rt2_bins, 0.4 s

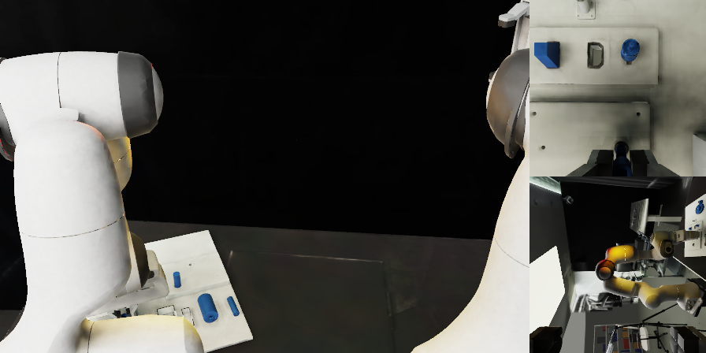R 401 -310 615, -40 91 -10, 4 -10 -99, 78. L 355 359 44, 1 0 -100, 38 -93 1, 11. Camera -387 31 880, 84 3 -54, 4 -100 0

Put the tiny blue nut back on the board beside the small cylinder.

0 128 128 128 128 128 128 0 128 128 132 128 128 128 247
